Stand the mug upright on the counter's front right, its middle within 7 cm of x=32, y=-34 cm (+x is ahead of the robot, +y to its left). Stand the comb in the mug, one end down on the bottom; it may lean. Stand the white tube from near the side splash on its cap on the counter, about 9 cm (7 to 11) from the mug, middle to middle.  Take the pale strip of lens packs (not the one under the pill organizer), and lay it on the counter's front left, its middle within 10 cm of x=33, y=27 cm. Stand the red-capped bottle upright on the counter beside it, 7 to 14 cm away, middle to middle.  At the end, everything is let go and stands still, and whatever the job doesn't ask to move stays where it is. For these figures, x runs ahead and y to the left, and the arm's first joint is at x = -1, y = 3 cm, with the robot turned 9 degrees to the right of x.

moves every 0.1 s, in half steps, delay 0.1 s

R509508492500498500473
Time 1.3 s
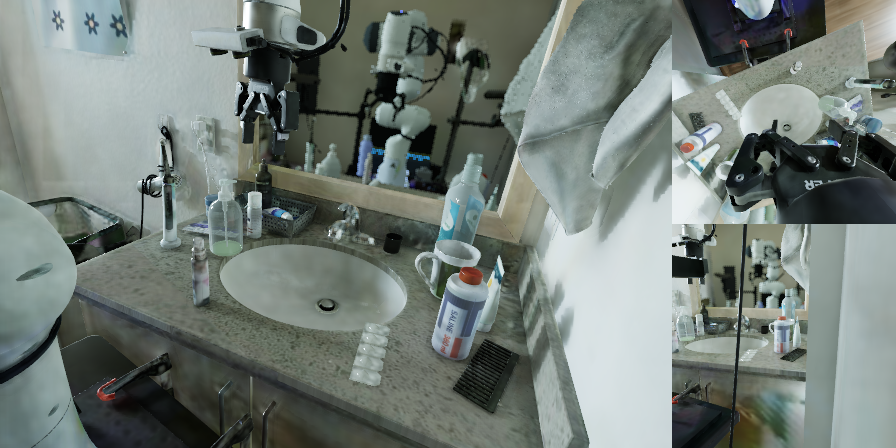C523 R470536404495600497427499569088e421455298

R519516485500496500473
R537532469501490499476
R554546458501486499486
R576564443503482497495
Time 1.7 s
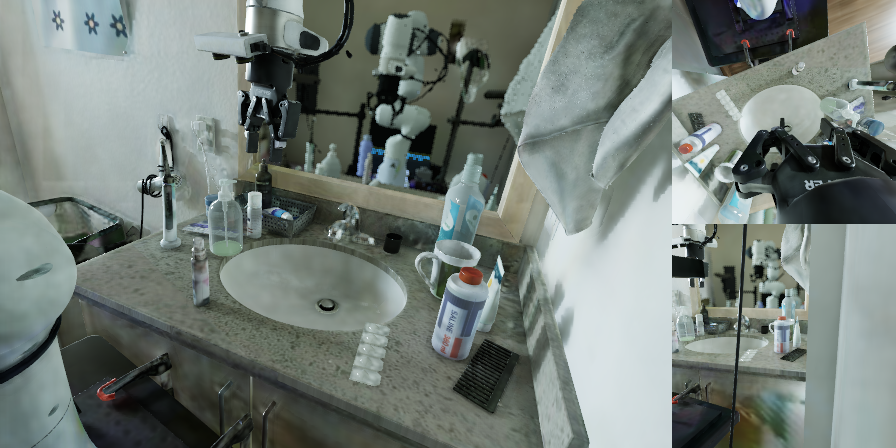C523 R472538402495600496426499567063e421455298

R587574432503478497500
R597586422504476496500
R600592416504474496500
R601596418504472496500
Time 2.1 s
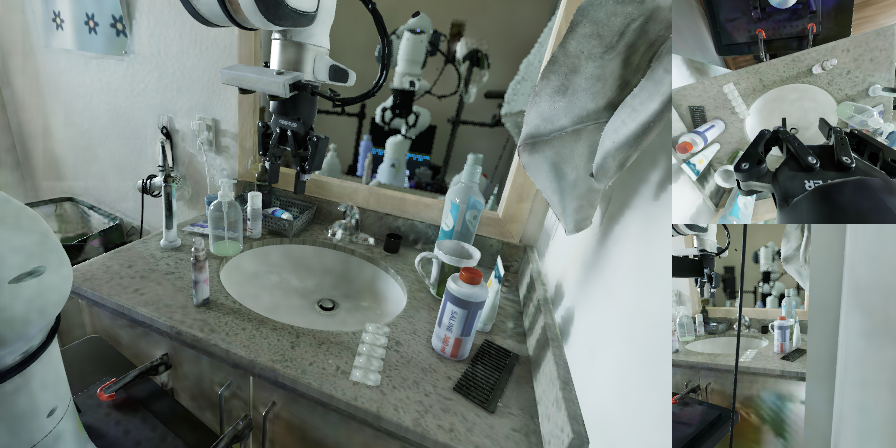C523 R484549393495600497420498559061e423455298

R600598419504472496500
R600600422503472494500
R601602423503470494500
R601604426501470496500
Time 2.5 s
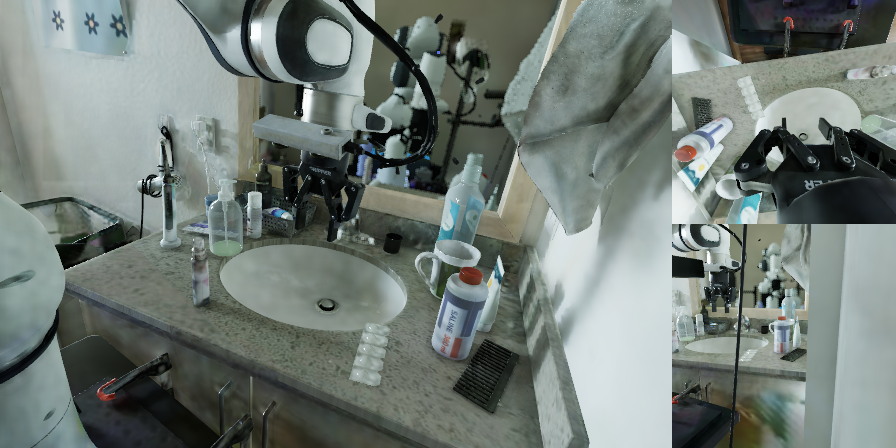C523 R499564380497600498413498548061e426455299

R601606426501470496500
R598600432501472496500
R594596436501474496500
R580580447500478497500
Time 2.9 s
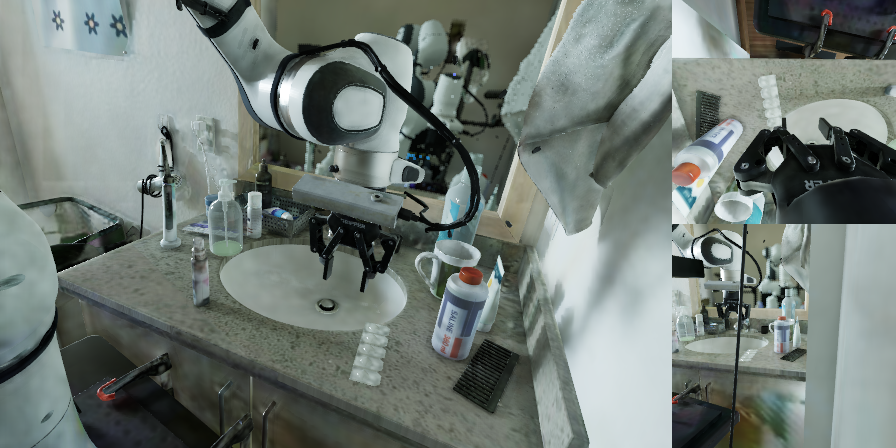C523 R513579369498600499407499536061e434454305

R567568457500482497500
R551550472501486499500
R544536482503490497500
R535518493503494497500
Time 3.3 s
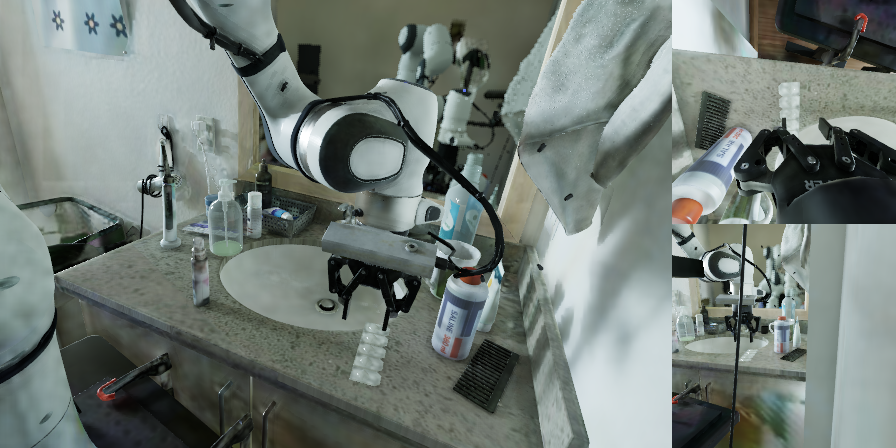C523 R521590362499600498404499528061e441455312

R527506499
R520498503
R518496504
R516496504
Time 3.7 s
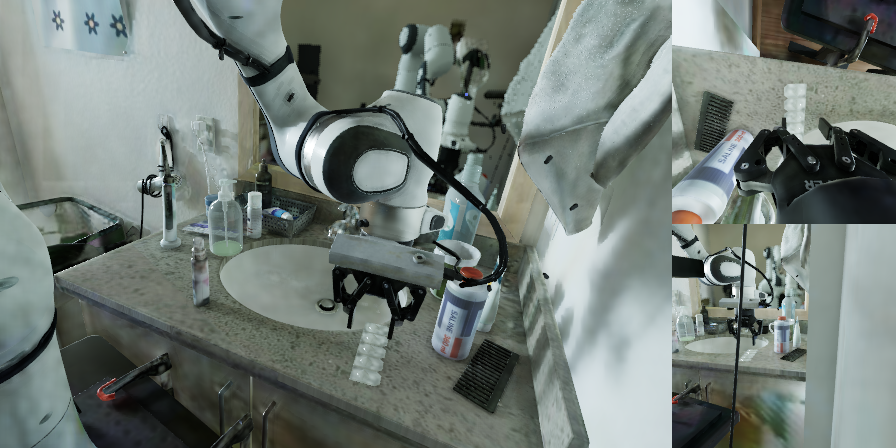C523 R523592361499600498403500526061e443456314

R516496504
R513498502
R510498499
R506500500
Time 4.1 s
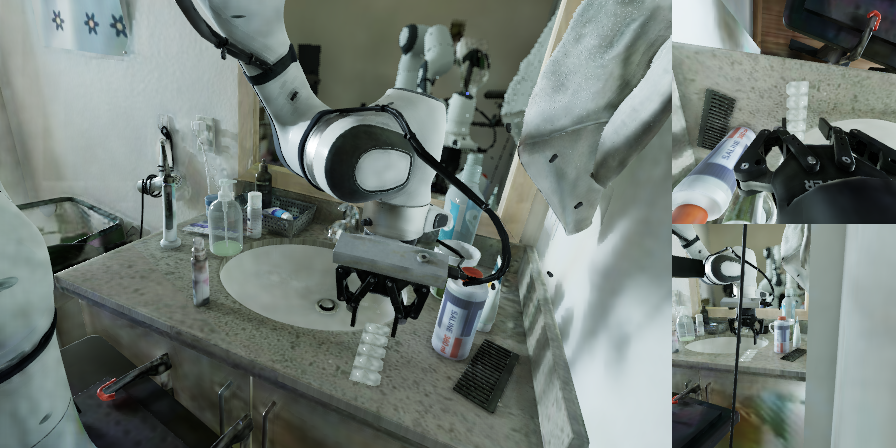C523 R524592362500600499403500526061e443456314

hold
hold
hold
hold
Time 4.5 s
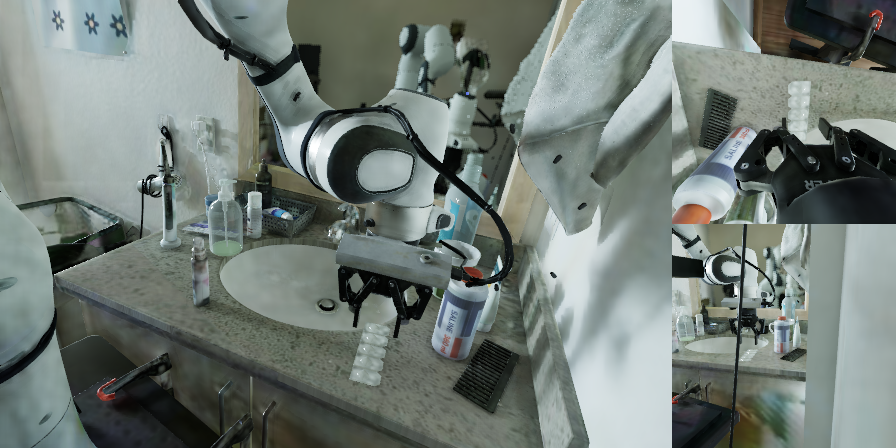C523 R525592361500600499403500526061e443456315

hold
R499514501
R500528500500498500500
R500544500
R499556499
R499554499
R496548499
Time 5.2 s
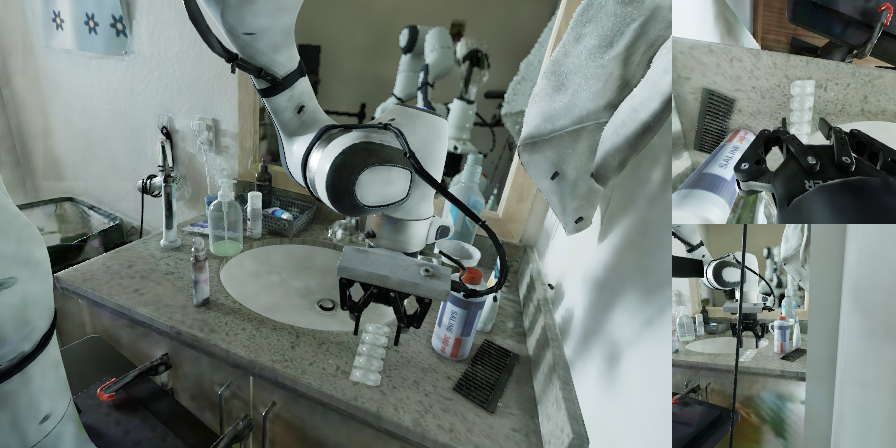C523 R526597362500600500403500525061e446457318

R494532500
R491520503
R491512506
R491508506
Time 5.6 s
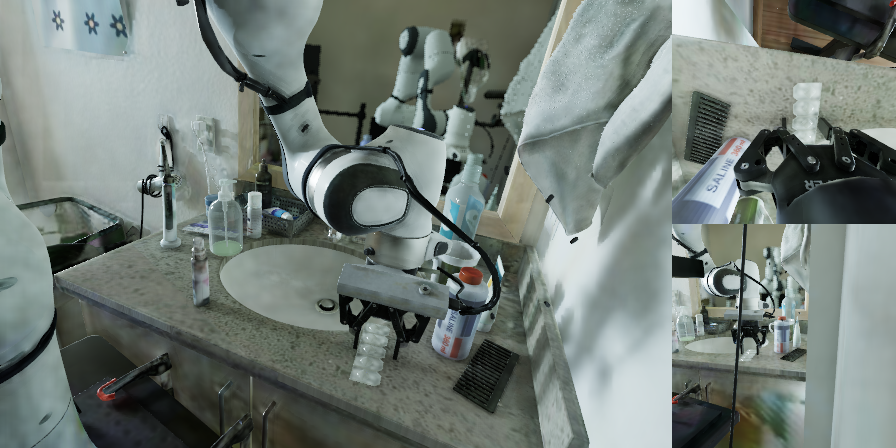C523 R527602361500600499403500525061e449458322

R490506507
R490508507
R490508507
R490508507
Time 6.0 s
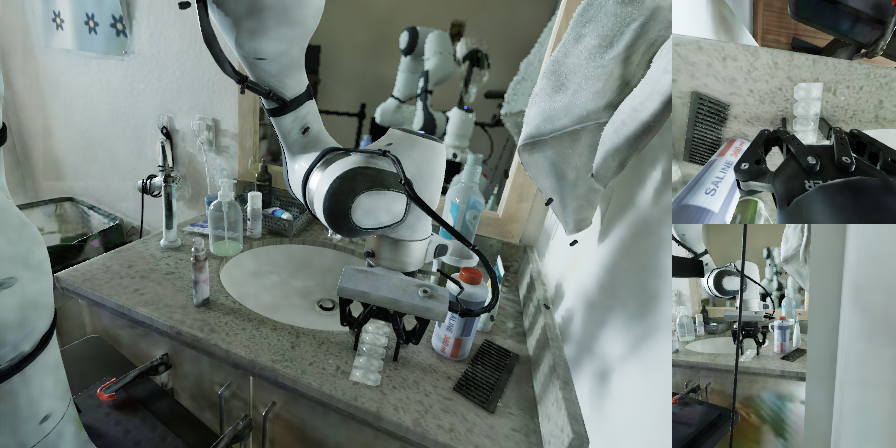C523 R527603361500600499403500526061e450458322

R490506507
R490504507
R490504507
R490504507
R490504504
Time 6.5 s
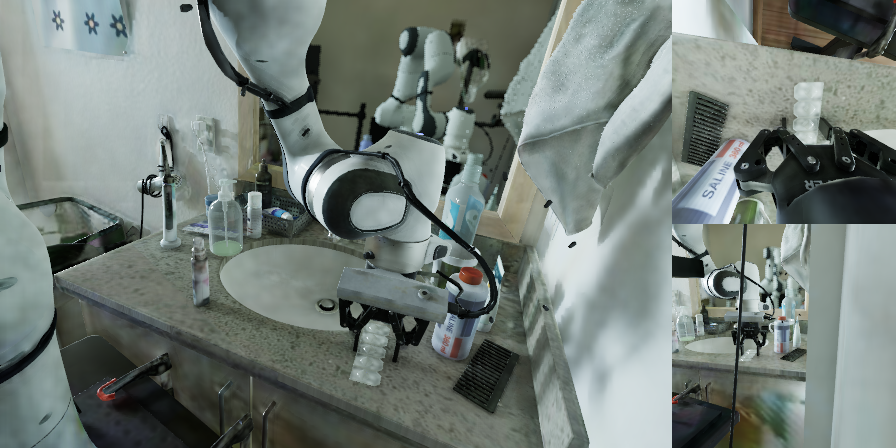C523 R527603361500600499403500525061e450459323

R491504503
R492504500
R493504499
R493504499
R493504499
R493504499
R493504499
R493504499
R493504499
R493504499
R493500499
R493496499
R493496499
R493496499
R493496499501498501460
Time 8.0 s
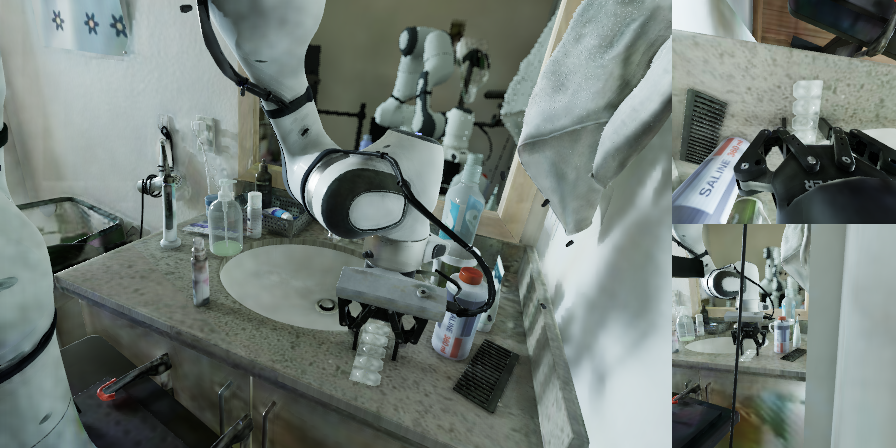C523 R526603362500600499403500525061e450458323

R493498499501498501460
R492498497499498501460
R494502494499500501460
R497502494499500501460
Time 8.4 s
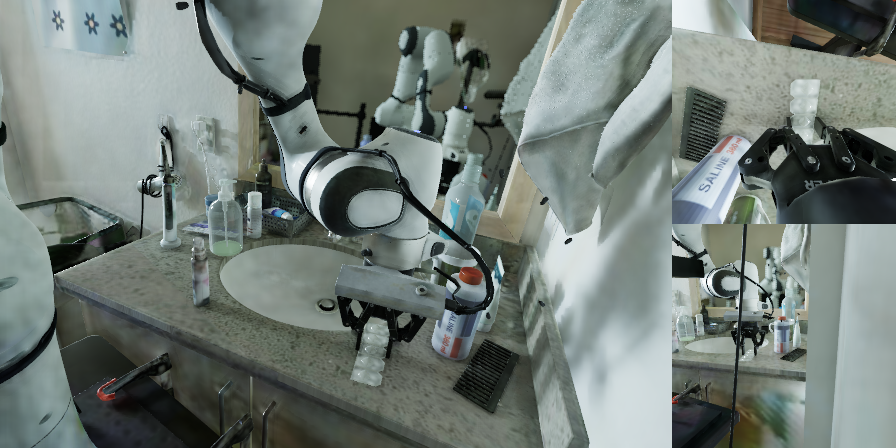C523 R526603362500600500403500524046e449458322

R497502494499500501460
R497502494499500501460
R497502494
R494486494
R494470494
R490452498499508501490
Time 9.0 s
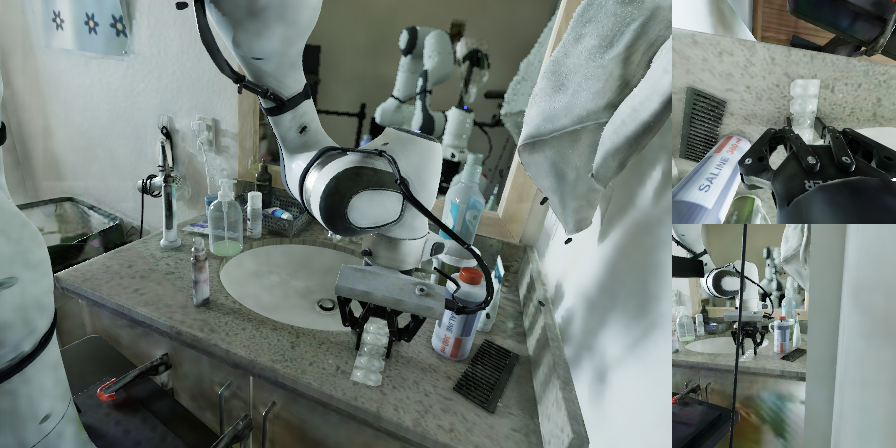C523 R525603362500600500403500524046e449458322

R489432503500518500490
R493430507501520499490
R494434511501520499490
R497450508500514497490
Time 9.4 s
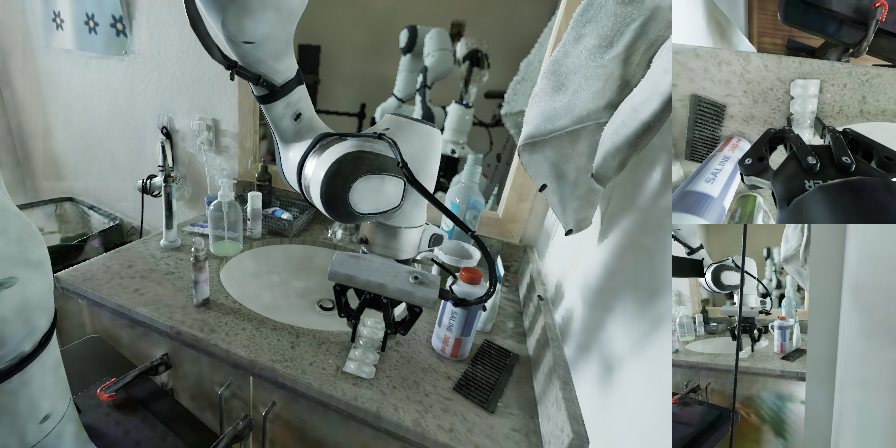C523 R523598362498600499405499530046e446457318

R501464507500508497490
R504474507
R506478506
R508478506
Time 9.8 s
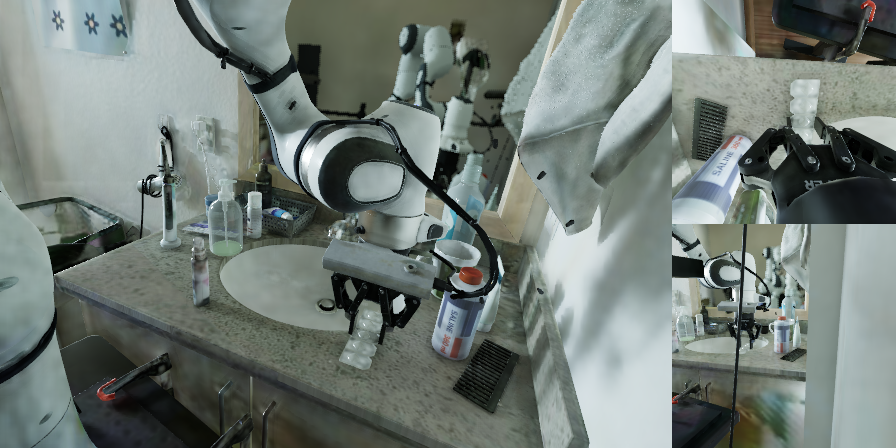C523 R522595362498600499406499533046e444456316

R510478507
R508478506
R508482506
R507488504
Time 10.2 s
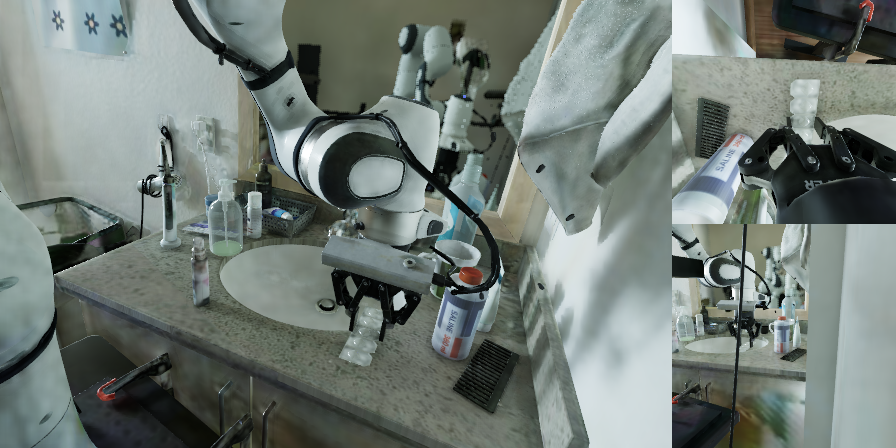C523 R522593362499600499406500534046e443456315

R506496503
R504502501
R503504500
R503504500
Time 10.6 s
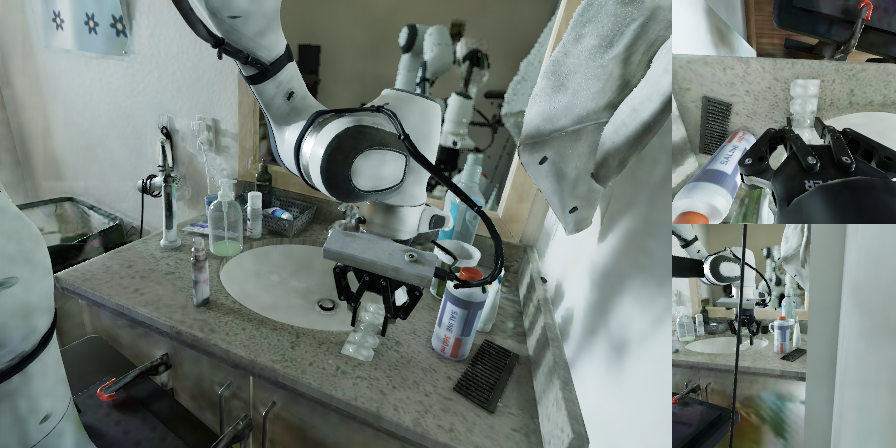C523 R523592363500600500406500534046e442456314

R503504500
R503504500
R503506500
R503506500
R503504500
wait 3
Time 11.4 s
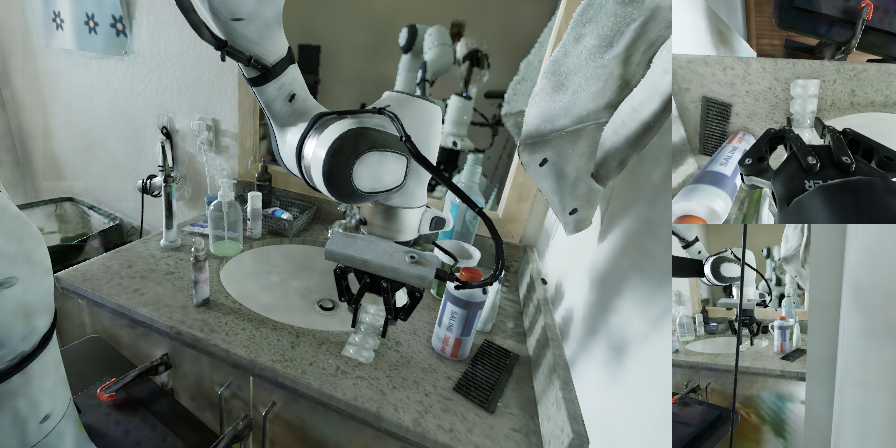C523 R523592363499600499406500534046e443456314

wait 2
R486492506501502499490
R472482511
R446466519501506499490
R421450525503510500490
R387430530503514500490
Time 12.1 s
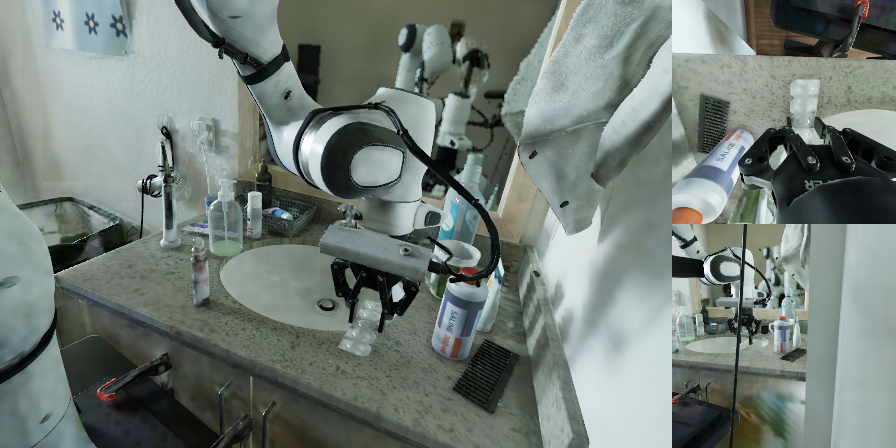C523 R521591365500600498407501536046e441455313

R364416532503516500490
R348406534504516499490
R341402532504518499490
R340404531506518497490
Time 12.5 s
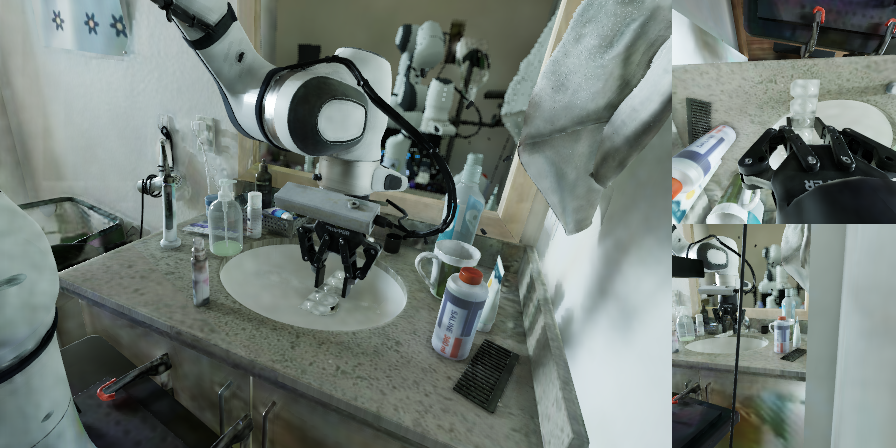C523 R504580373499600497410500543046e431455303

R340406528506518497490
R338412529506520500490
R337418534507522501490
R337430536506524503490
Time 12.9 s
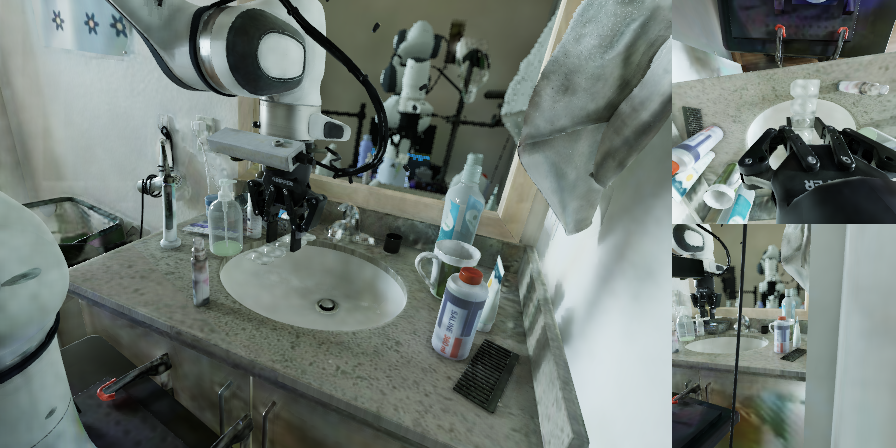C523 R482565380501600497414502550046e418457290

R336440538504524501490
R333458541504526501490
R334470545503528503490
R335490549503532503490
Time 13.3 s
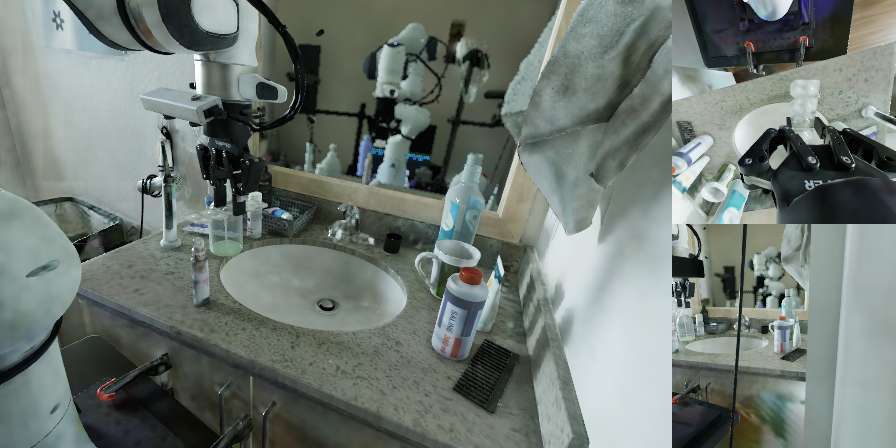C523 R457556388501600499420502560046e412460281

R338508552501534504490
R345536553501536504490
R351558556501538504490
R364586561501538504490
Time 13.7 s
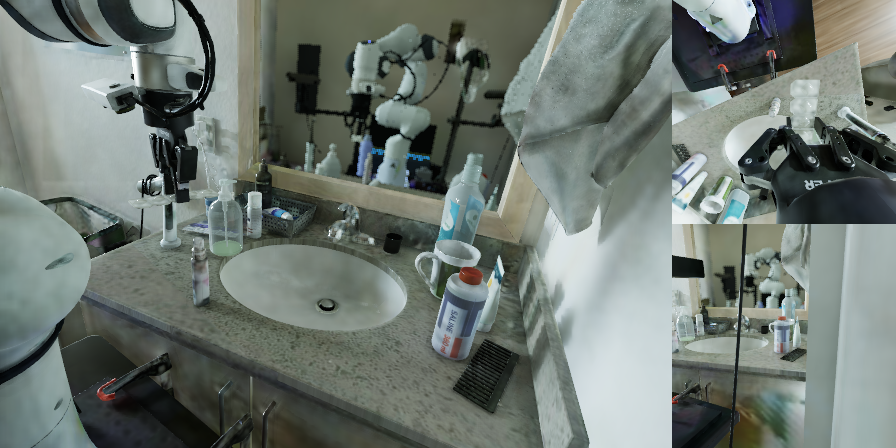C523 R433557395502600499431502572046e410461281

R373608562501540504490
R388626560500538506490
R398640555500538508490
R417638547500534508490
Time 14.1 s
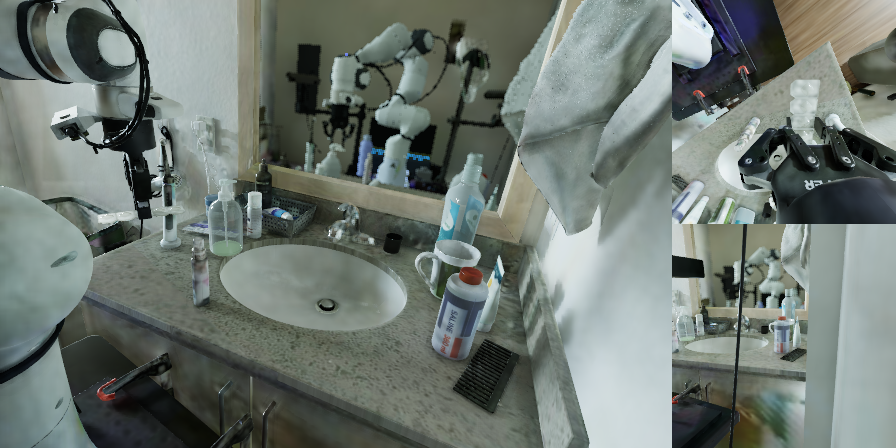C523 R413571403503600500445502584046e411458293

R434632542500530508490
R461612529499522507490
R481594524500514506490
R494570517500508506490
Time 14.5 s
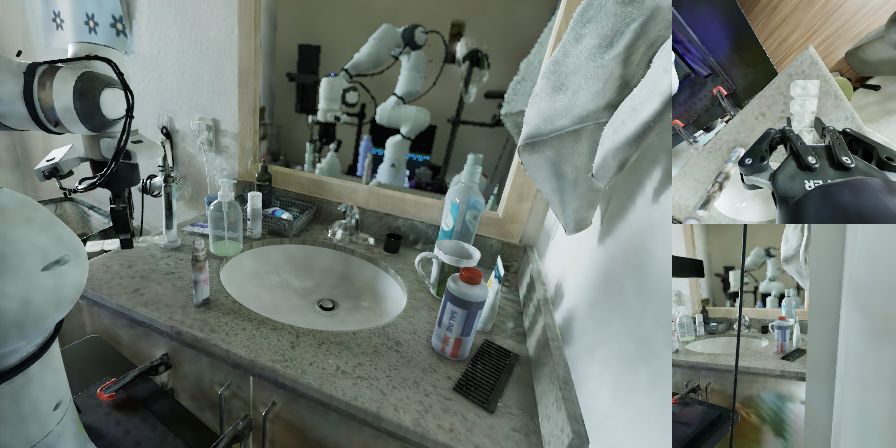C523 R403590407501600500456501590046e415455311

R501554516500506503490
R503542511
R503534511
R503530509
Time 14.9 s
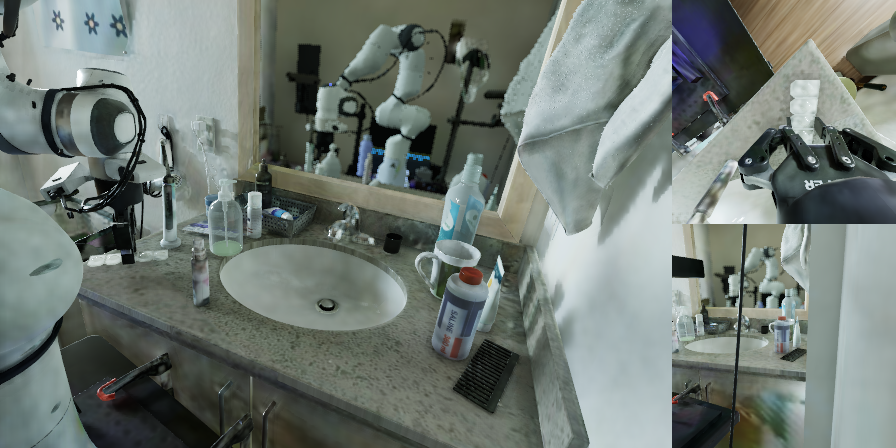C523 R402598408500600498458501591046e419456321

R504530507
R504522507
R506514506
R506508506
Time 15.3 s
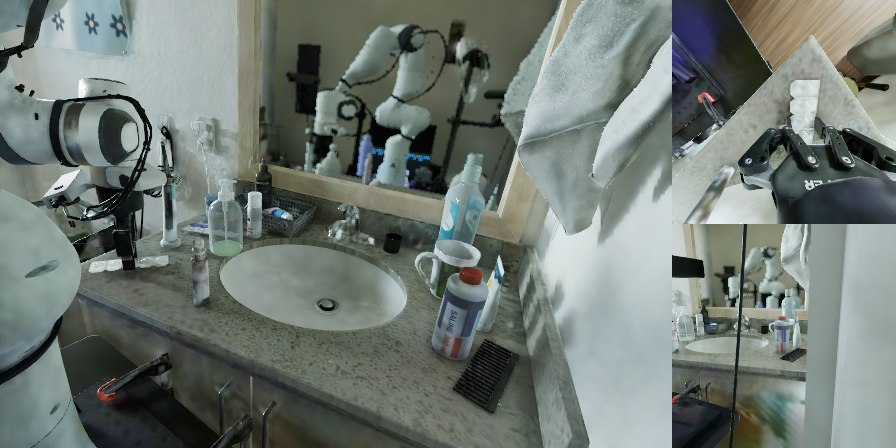C523 R402601408500600498458502591046e421456325

R506504506
R506502506504502501522
R507502504503502500522
R507504501503502500522
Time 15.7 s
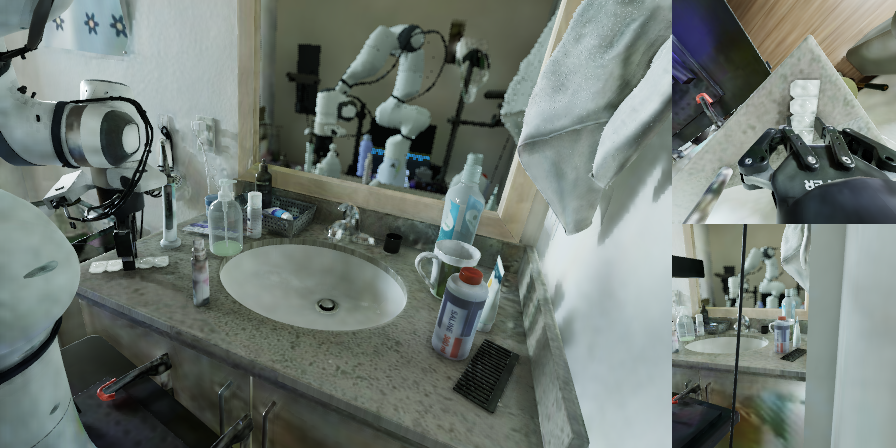C523 R402601409499600499459501591049e422456326

R504504499503500500516
R503504497500500500507
R503504494
R503502494
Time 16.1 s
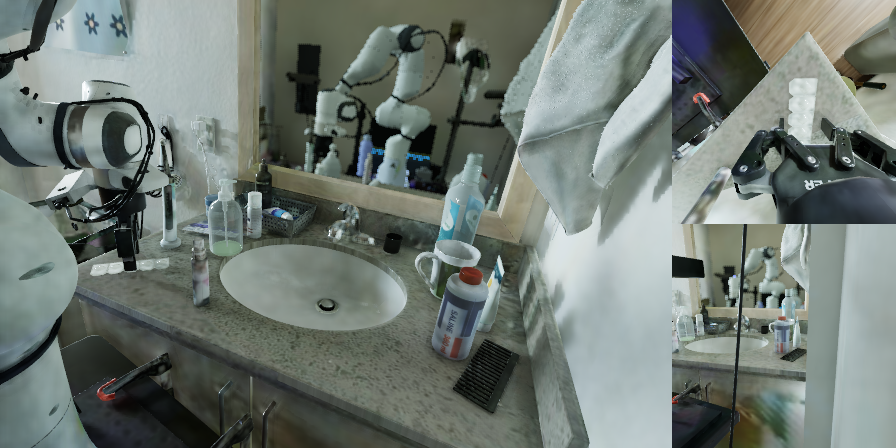C523 R402602409499600500459500591068e422456326

R503500494
hold
hold
hold
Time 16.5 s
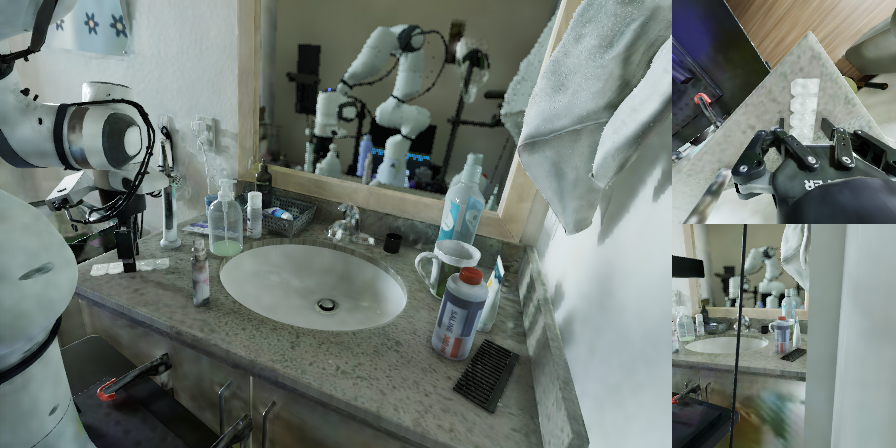C523 R402602409499600499459500591068e422456326

hold
R503482500
R503466500
R513438493501502499520
R523416483501504496520
R544390468500506492517
R564372454502510487508
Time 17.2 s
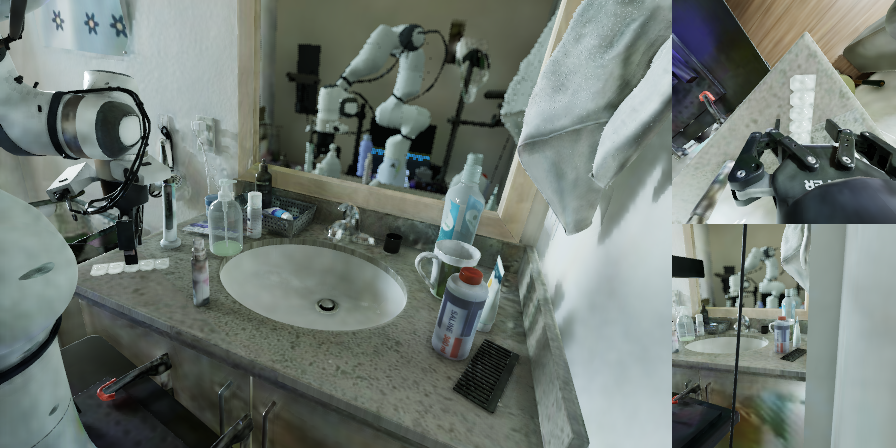C523 R405596409500600500461500592084e418456319

R581362443503512486500
R590356435504514484500
R597360430503516486500
R598364429504516487500
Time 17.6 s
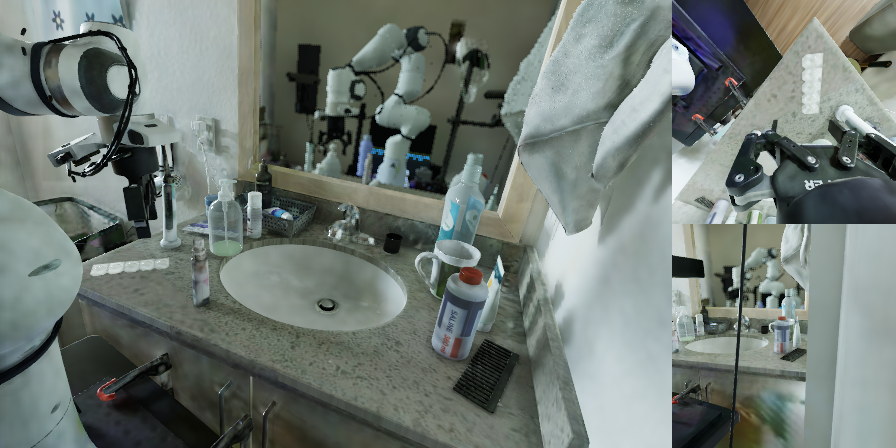C523 R418578404508600500468503595088e409457298

R607376429504516487500
R615386429503514486500
R628400431500516486500
R634410434500516486500
